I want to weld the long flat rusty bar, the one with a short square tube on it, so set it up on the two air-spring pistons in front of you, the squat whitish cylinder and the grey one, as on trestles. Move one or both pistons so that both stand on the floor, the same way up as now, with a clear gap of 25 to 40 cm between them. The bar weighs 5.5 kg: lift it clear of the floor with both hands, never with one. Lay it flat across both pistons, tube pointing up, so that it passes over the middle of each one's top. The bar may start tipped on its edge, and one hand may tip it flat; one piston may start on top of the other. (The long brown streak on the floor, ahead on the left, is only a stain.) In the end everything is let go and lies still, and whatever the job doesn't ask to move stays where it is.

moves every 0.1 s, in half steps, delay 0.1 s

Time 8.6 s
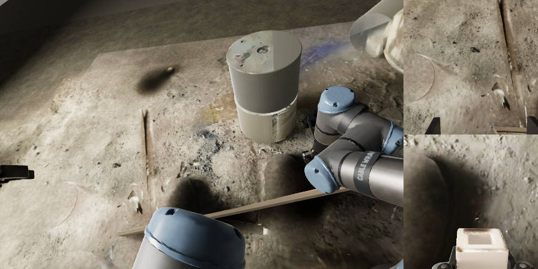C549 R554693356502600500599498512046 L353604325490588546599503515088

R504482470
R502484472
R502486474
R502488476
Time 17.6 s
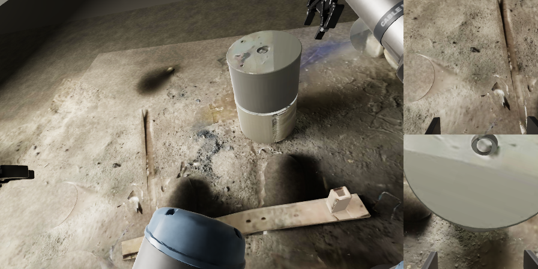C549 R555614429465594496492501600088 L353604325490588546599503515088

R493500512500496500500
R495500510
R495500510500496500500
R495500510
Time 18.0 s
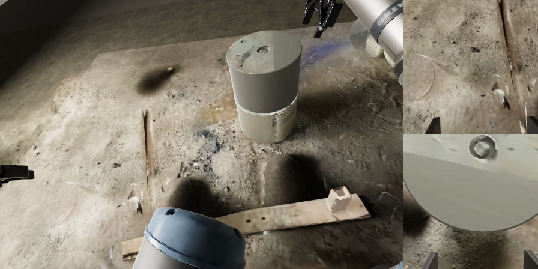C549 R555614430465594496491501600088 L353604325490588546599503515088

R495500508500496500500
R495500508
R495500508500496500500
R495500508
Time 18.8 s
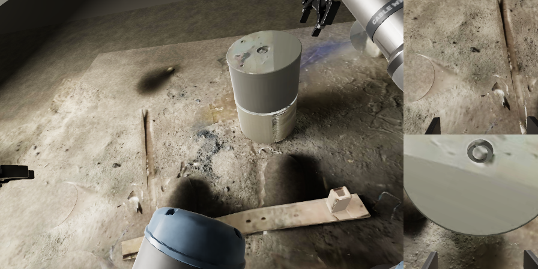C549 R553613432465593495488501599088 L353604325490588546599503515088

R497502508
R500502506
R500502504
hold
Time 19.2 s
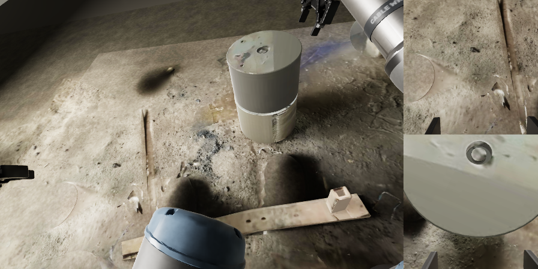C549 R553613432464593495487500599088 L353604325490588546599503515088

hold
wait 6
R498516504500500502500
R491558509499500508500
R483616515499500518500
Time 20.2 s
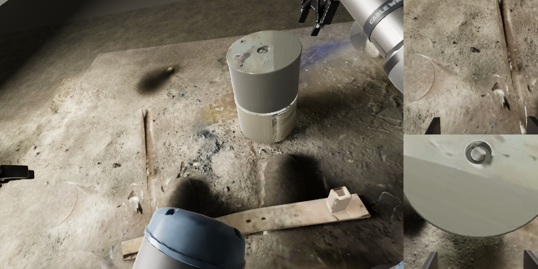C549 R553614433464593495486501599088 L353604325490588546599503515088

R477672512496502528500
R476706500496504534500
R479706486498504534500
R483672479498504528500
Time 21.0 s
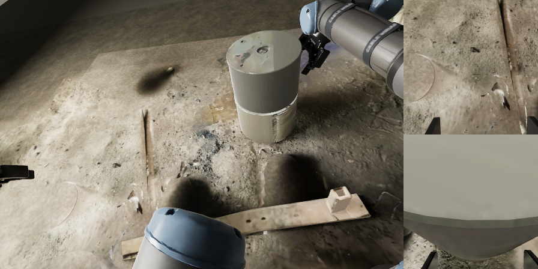C549 R549649432447585493488500599088 L353604325490588546599503515088

R500506498
hold
R496500498
R492500497
R488500497
R482498497
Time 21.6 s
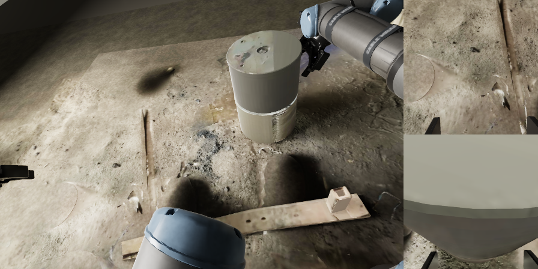C549 R548650432446584493488500599088 L353604325490588546599503515088

R480498497
R478496496
R478496496
R476496496
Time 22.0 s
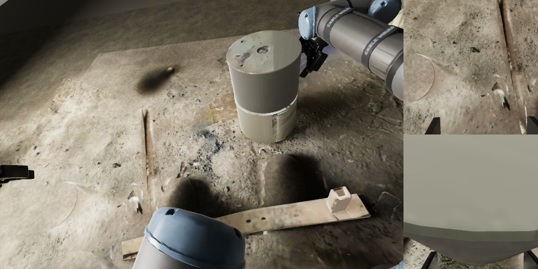C549 R547650432446584493488501599088 L353604325490588546599503515088

R472496496
R470494496
R466494496
R460494495
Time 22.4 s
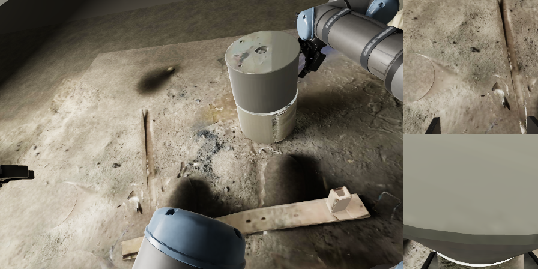C549 R545650432447584493488501599088 L353604325490588546599503515088

R454492495
R450492494
R444490494
R444490494
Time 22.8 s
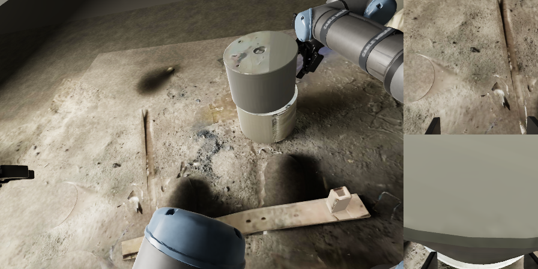C549 R543650431447584493489501599088 L353604325490588546599503515088

R452492495
R460492495
R458492495
R460490493
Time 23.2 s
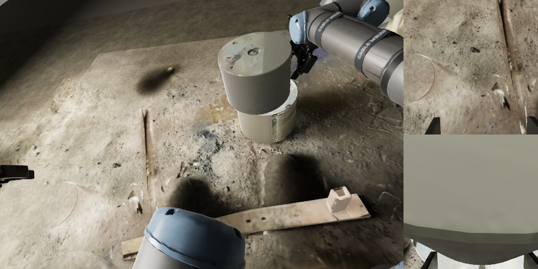C549 R539650431447584493489501599088 L353604325490588546599503515088

R464490493
R460490493
R462490493
R470492494
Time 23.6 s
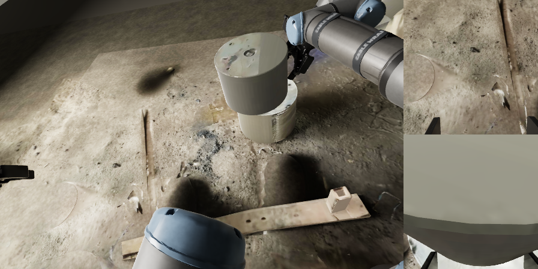C549 R536649431447584493489501599088 L353604325490588546599503515088

R476494496
R478494496
R480492497
R478492496
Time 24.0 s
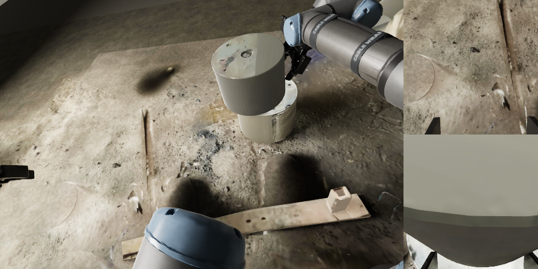C549 R534649431447584493488501599088 L353604325490588546599503515088

R478492496
R482492497
R484492497
R484492497
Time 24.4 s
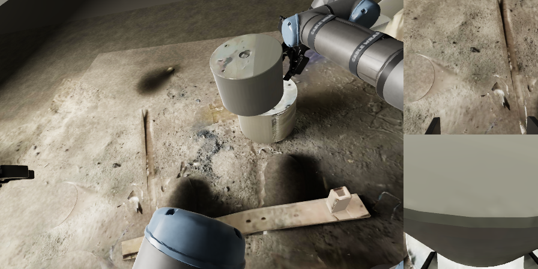C549 R533649430447584493488501599088 L353604325490588546599503515088

R484492497
R484492497
R484492497
R484492497
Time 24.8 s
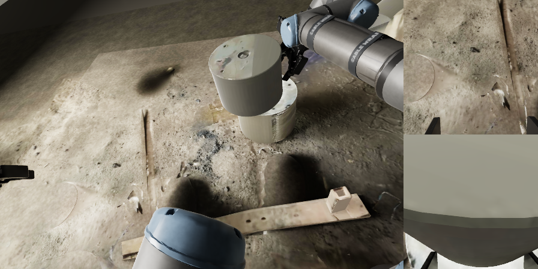C549 R532649430447584493488501599088 L353604325490588546599503515088

R484492497
R486492497
R488494497
R490494497
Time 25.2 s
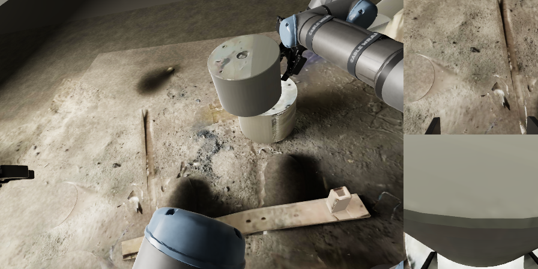C549 R531649430447584493488501599088 L353604325490588546599503515088

R492494497
R492494497
R500500500
hold
R502500500
R504500500
R506500500
R504500500
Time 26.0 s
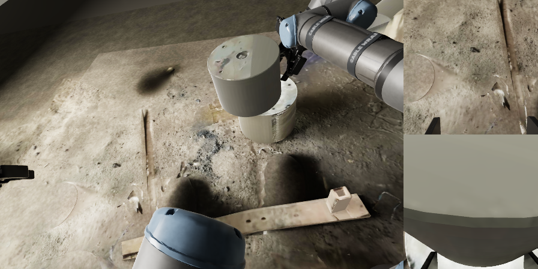C549 R531649430446584493488500599088 L353604325490588546599503515088

R504500500
hold
hold
hold
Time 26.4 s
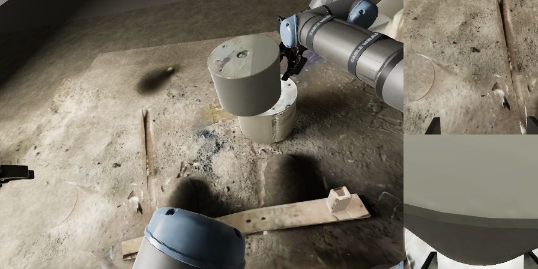C549 R531649430446584493488500599088 L353604325490588546599503515088

R522472502498502498500
R542444503
R562416504501504492500
R574396505501506488500
R560414502503504490500
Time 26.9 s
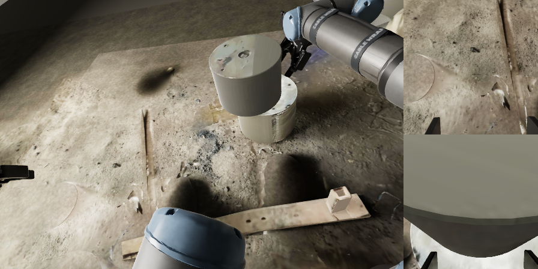C549 R535644431447585493489501599088 L353604325490588546599503515088

R542438501503504492500
R524462500
R512478501
R506488500
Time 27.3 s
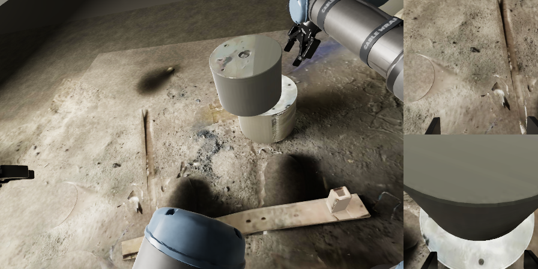C549 R541636431450587494490501600088 L353604325490588546599503515088

R504492500
R502494500
R502494500
R502494500
R502496500
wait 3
L501502510500504500500
L505508538504516496500
L514518581507534492500
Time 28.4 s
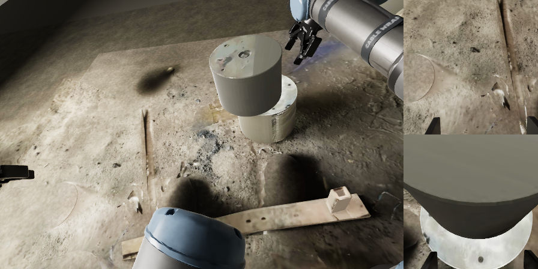C549 R542635431451587495491501600088 L353604325491588546599503514088

L530532637513556489500
L553548690519578483500
L585568741526596478500
L576558700521578481500
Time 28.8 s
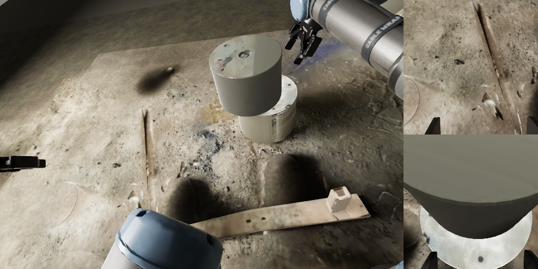C549 R542634431451587495491501600088 L356607339504586551600498494088

L608576726526588478500
L651596749530596474500
L630580702524578478500
L678604727528588474500
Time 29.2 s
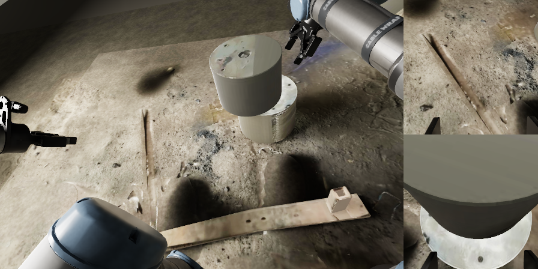C549 R542634431451587495491500600088 L371618371536577552588491453088

L641580664522564479500
L691606688528576474500
L652584641522556479500
L709614663526568474500
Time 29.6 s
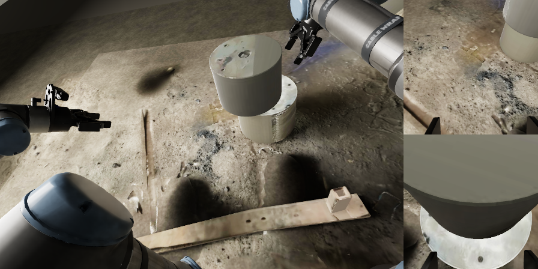C549 R542634431451587495491500600088 L388627390555569546571490430088

L666588622520552479500
L725618636524562472500
L675592599518546479500
L729622607522554472500
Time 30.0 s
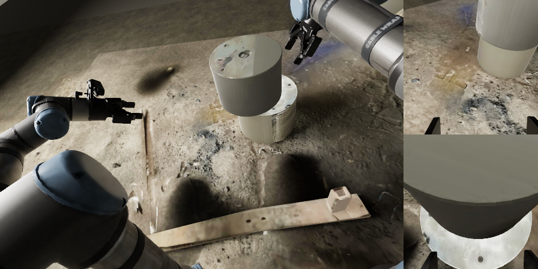C549 R542634431451587495491500600088 L410640407572559536551491414088

L677594577518540479500
L721618576520546473500
L746634568520548471500
L701610550516538477500
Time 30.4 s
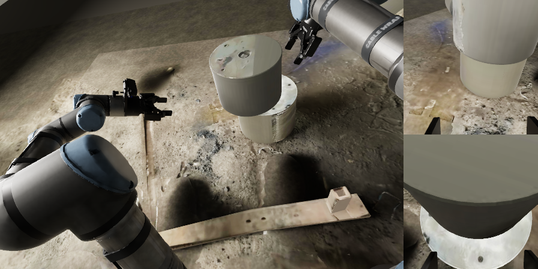C549 R542635431451587495491500600088 L434652418584548525532494405088

L708614539516538477500
L685602525514532479500
L653586517511526483500
L608560510507518488500
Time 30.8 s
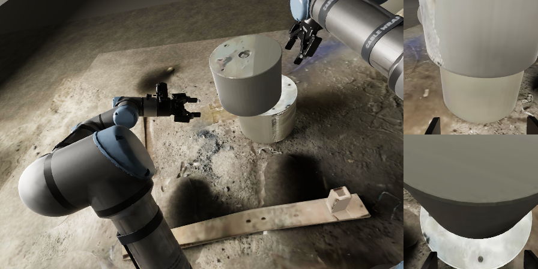C549 R542635431451587495491500600088 L459666423591538514516498401088

L568538505505510492500
L536520503502504496500
L518510501
L508506501
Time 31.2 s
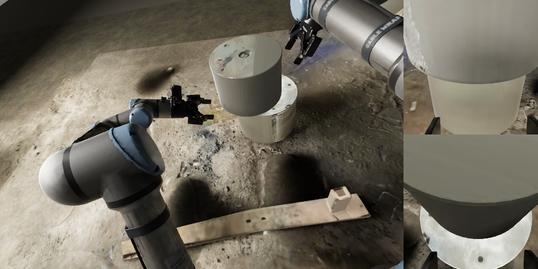C549 R542634431451587495491500600088 L469672424593535510510500401088

L504504498
L502504498
L502502500
hold
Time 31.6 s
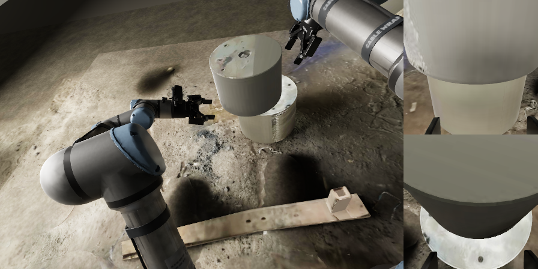C549 R542635431451587495491500600088 L470672424593534510510500401088

hold
L504502500500500500468
L506502500500500500468
L508502501500500500468
L508502501
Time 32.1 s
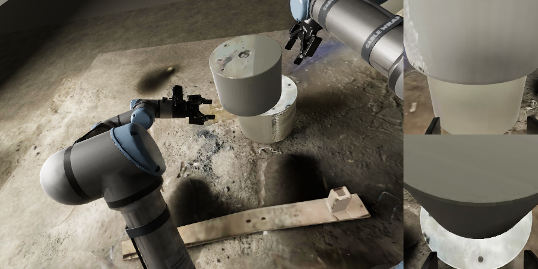C549 R542635431451587495491500600088 L470672424593534510510501401081

L510504501498500500481
R500500502 L510504501
L510504503
L508502503
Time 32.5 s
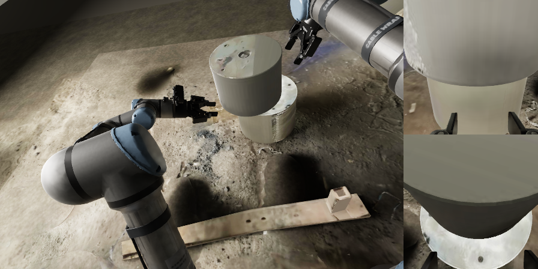C549 R542635431451587495491501600088 L471672424593534510510500401056

L508502503
L508500503
L506500502
L508500503
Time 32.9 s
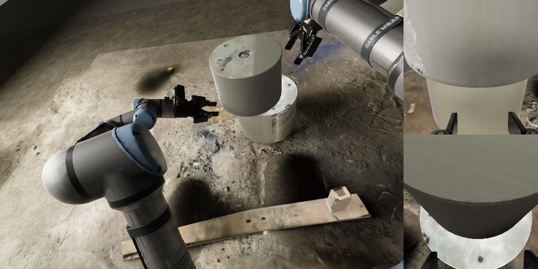C549 R542635431451587495491501600088 L472672425593535510510500401056

R502498502 L508502503
L508502503
L508502503
L508502501
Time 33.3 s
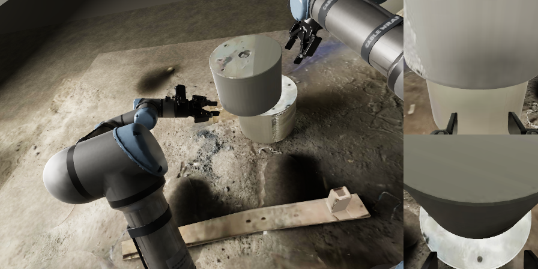C549 R542634431451587495491500600088 L473672425593535510510500401056

L508502501
L510502501
L510502501
R500502500 L510502501
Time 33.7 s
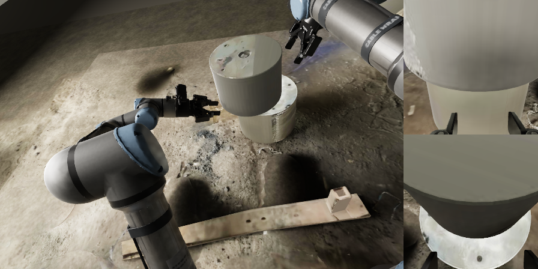C549 R542634431451587495491500600088 L473672425593535510510500401056

R500502502 L510502501
L508502501
L508502501
L508502501
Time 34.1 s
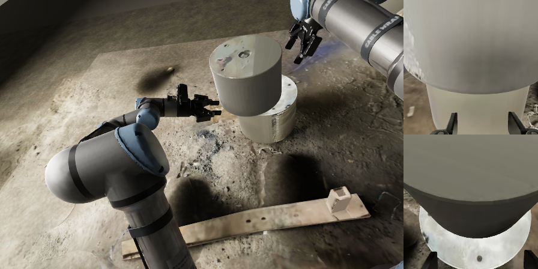C549 R542635432451587495491501600088 L475672425593535510510500401056

L508504501
L508504501
L508504501
L508502501
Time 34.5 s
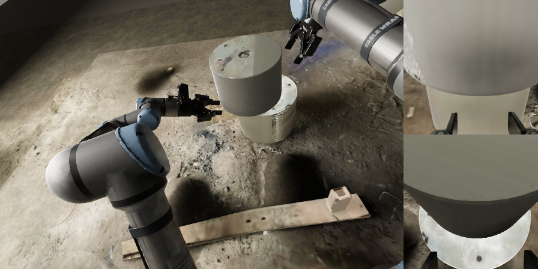C549 R542635432451587495491501600088 L475672425593535510510500401056

R500498502 L508502501
L510502501
L510502501
L510504503
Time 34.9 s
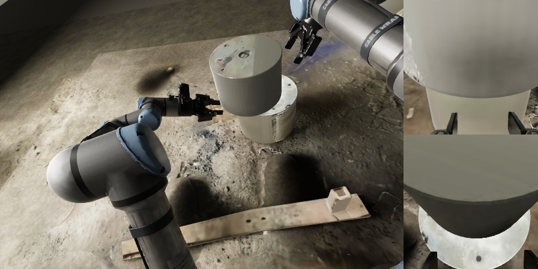C549 R542634432451587495491500600088 L476672426593535510510500401056

L510504503
L508504501
L508502501
L508502501
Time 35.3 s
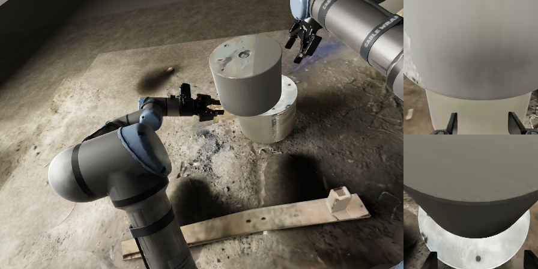C549 R542634432451587495491500600088 L477673426593535510510500401056

L508502501
L508502501
L508502501
L508502501
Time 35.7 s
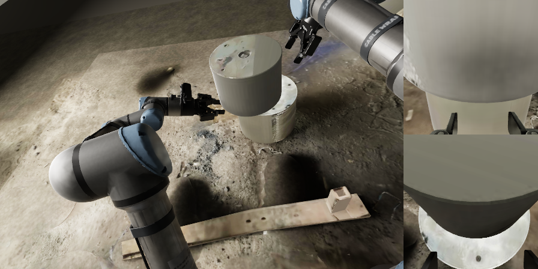C549 R542634432451587495491501600088 L478673426593535510510500401056

L508502501
L508504501
L510504501
L510504501
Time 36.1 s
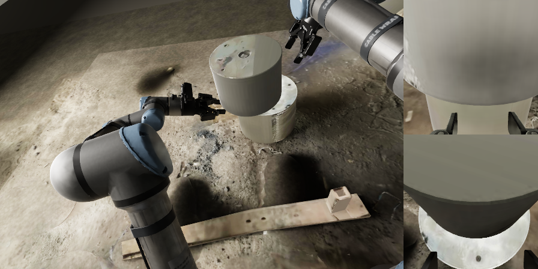C549 R542634432451587495491501600088 L479673426593535510510500401056

L510502501
L508502501
L508502501
L508502501
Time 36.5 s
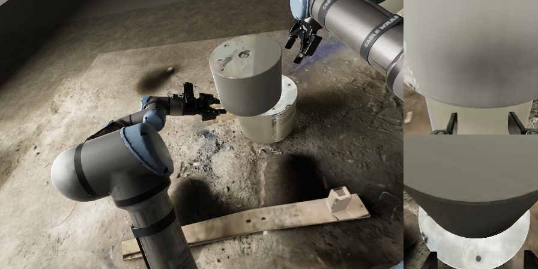C549 R542634432451587495491501600088 L480673426593535510510500401056

L508502501
L508502501
L508502501
L508502501
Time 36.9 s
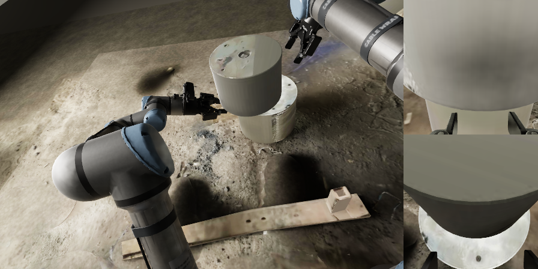C549 R542634432451587495491501600088 L481673427593535510510500401056

L510502501
L510502501
L510502501
L510502501
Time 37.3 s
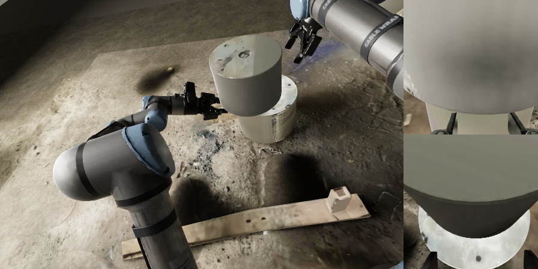C549 R542634432451587495491501600088 L482673427593535510510500401056

L510502499
L508502499
L508502499
L506502500
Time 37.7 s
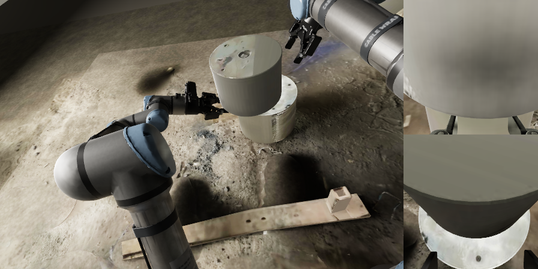C549 R542634432451587495491501600088 L483673427593535510510500401056

L508502501
L508502501
L508502501
L508502501
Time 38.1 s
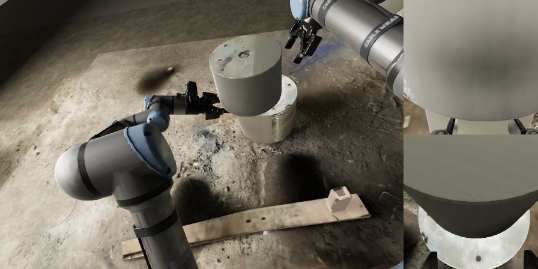C549 R542634432451587495491501600088 L483673427593535510510500401056

L510502501
L510502501
L510502501
L510502499
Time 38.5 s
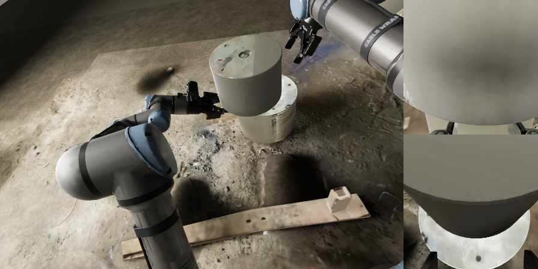C549 R542634432451587495491501600088 L484673427593535510510500401056

L510502499
L508502499
L508502501
L508502501
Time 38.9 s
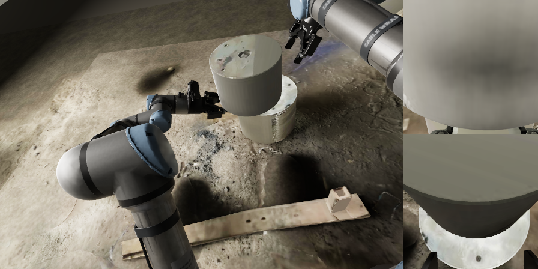C549 R542634432451587495491501600088 L485673427593535510510500401056

L510502501
L510502501
L510502501
L510502501
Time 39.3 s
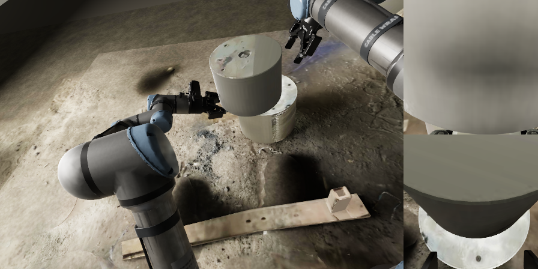C549 R542634432451587495491501600088 L486673427593535510510500401056

L510502501
L510502499
L510502499
L500500500
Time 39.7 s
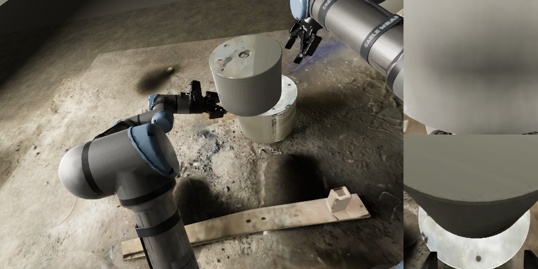C549 R542634432451587495491501600088 L487673427593535510511500401056

L500500500
hold
hold
L500498500
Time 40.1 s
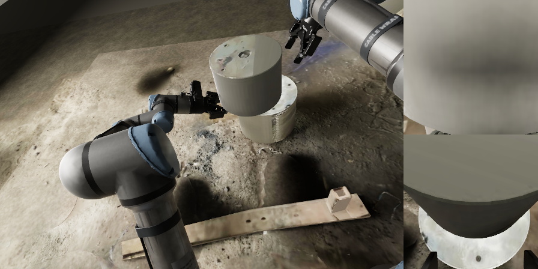C549 R542634432451587495491501600088 L487673427593535510510500401056

L500496500
L500494500
L500492500
L500490502
L500488502
L500484502
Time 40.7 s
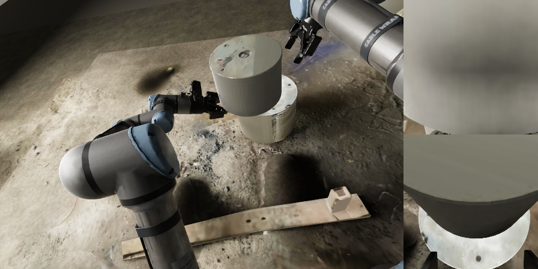C549 R542634432451587495491501600088 L487673427593535509510499401056

L500480502
L500474502
L500468502
L500464502
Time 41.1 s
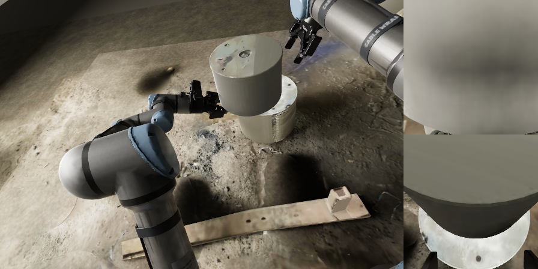C549 R542634432451587495491501600088 L487672427593535509510499401056

L502460502
L502456502
L504454502
L504452502
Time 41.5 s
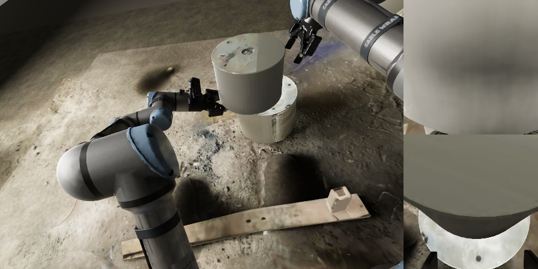C549 R542634432451587495491501600088 L487669427593535509510499401056

L506452502
L506454502
L508456503
L508458501
